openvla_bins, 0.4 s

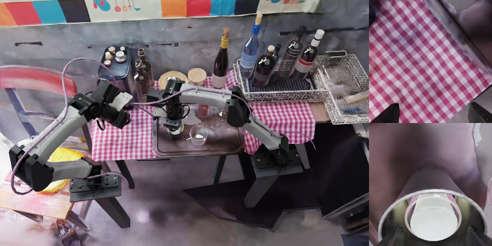R -44 11 1166, 1 51 86, 26 -83 49, 44. L -249 -20 1063, 27 15 95, 82 47 -31, 50. Camera 1081, 0 -55 -84

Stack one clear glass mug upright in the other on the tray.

139 93 137 131 115 130 122 128 128 128 128 128 128 144
